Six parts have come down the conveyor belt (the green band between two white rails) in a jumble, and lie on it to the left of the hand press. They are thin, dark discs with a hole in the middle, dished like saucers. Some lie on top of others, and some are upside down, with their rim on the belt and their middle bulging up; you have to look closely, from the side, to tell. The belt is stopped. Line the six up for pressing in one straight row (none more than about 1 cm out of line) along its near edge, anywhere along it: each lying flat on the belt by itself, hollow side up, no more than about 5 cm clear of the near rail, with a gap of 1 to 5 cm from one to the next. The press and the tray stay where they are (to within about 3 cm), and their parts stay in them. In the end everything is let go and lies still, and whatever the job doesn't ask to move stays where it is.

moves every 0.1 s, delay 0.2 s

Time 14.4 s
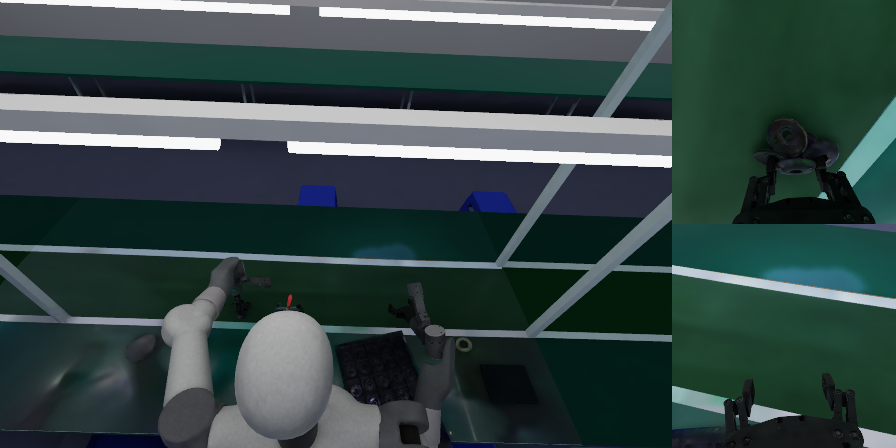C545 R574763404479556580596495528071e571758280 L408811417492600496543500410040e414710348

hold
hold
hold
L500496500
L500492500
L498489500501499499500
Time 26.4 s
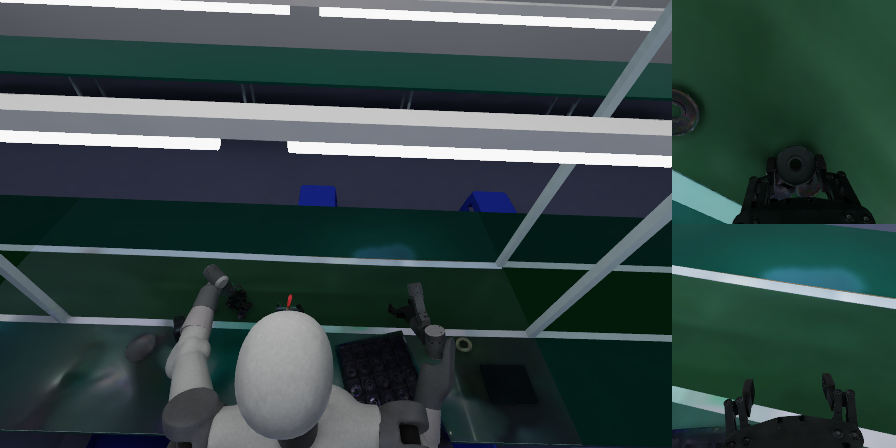C545 R574763404479556580596495528071e571758280 L408812423511598514562482576040e408728337

L501490499
L503481499501502500500
L511479499504511502500
L518481497506518503500
L525486495509527505500
L527490493511533507500
L530496491511535507500
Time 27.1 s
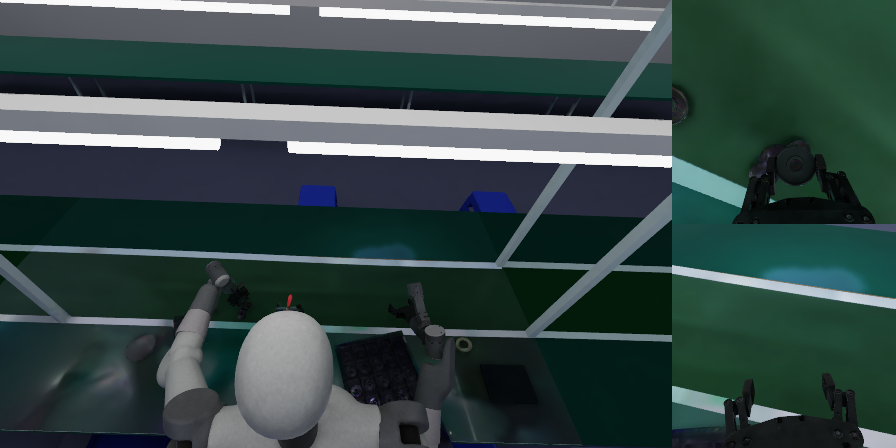C545 R574763404479556580596495528071e571758280 L414802422510598519580480557040e403730332

L531498491511536507500e481494488
L531502490511537507500e481489491
L529503491511537508500
L529507491510535507500
L529509491510533507500
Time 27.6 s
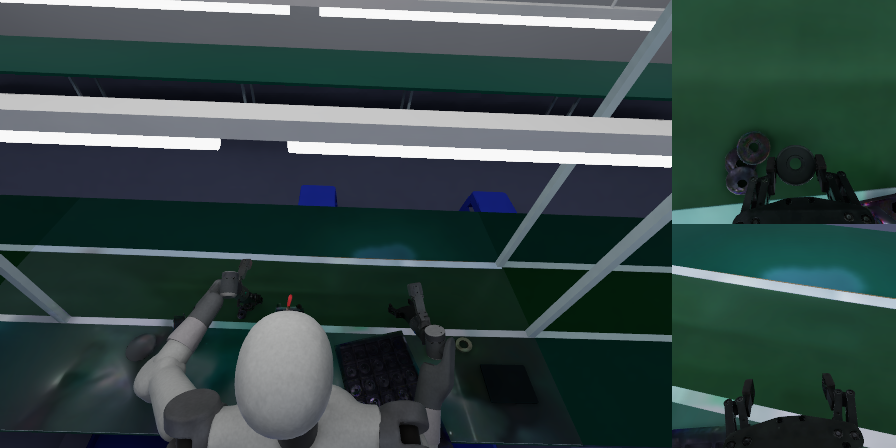C545 R574763404479556580596495528071e571758280 L430801419514594532599488492040e395729325

L523514492508525505500
L520517493506519504500
L511517495503511503500
L507516497500504501500e504499505
L504511500
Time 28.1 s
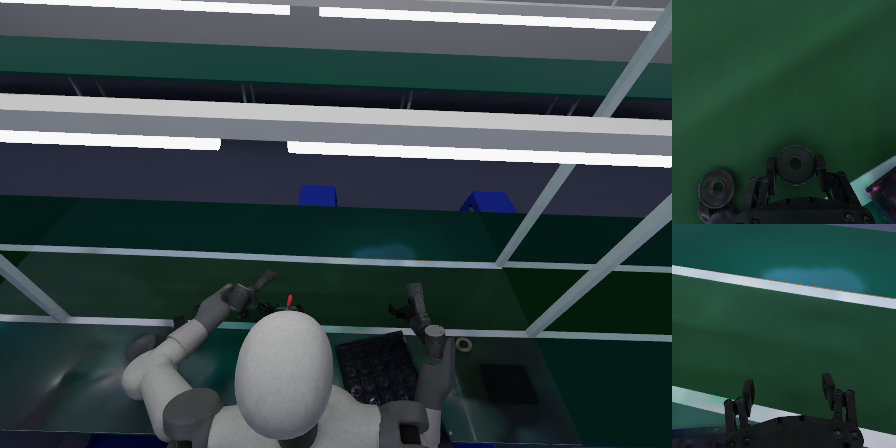C545 R574763404479556580596495528071e571758280 L440808417520591537588500452040e392725326

L503506500
L502502500500501500514
L502501499500501500510
L502500500501500500506
L502499500
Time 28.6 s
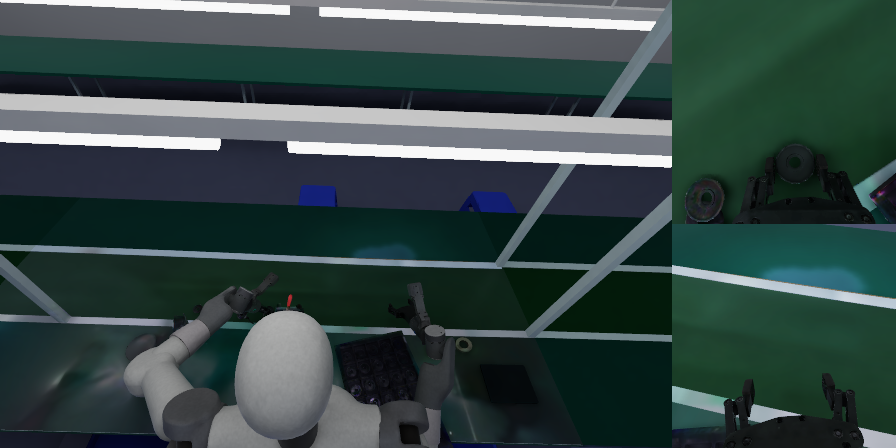C545 R574763404479556580596495528071e571758280 L441811416520591536587500451050e393725327

L503500499
hold
L500490499
L499481499
L486477493500499500500
